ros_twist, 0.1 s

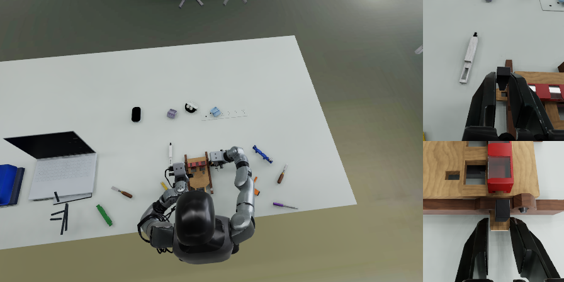R 328 -58 20, -5 70 -71, 100 7 0, 20. L 310 97 95, 86 6 -50, 7 -100 0, 13. Camera 24 -35 1083, 38 -3 -93, -7 -100 0

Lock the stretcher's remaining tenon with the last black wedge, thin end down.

right_twist: {linear: {x: 0.000, y: 0.000, z: 0.000}, angular: {x: 0.00, y: 0.00, z: 0.00}}
right_gripper: {position: 0.000}
left_twist: {linear: {x: 0.001, y: -0.002, z: -0.022}, angular: {x: -0.03, y: -0.01, z: 0.05}}
left_gripper: {position: 0.000}
